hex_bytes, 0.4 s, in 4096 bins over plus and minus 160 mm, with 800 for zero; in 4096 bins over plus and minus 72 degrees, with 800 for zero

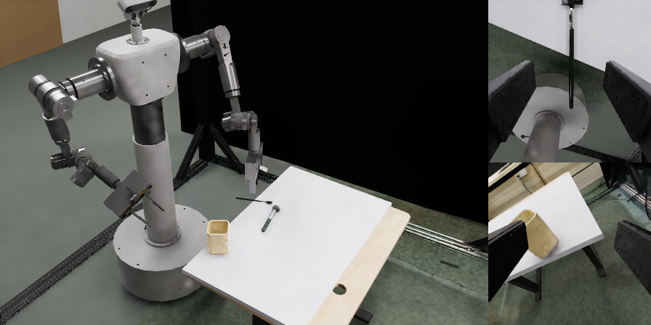R -329 1162 1348, 78 41 -48, -63 45 -64, 67. L 42 1246 1642, 1 100 0, -20 0 -98, 53. Base. Camera 1326, 0 56 83, 100 0 0

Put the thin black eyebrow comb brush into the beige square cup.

80080080080080080049967C835A357F37FE805B22800800800
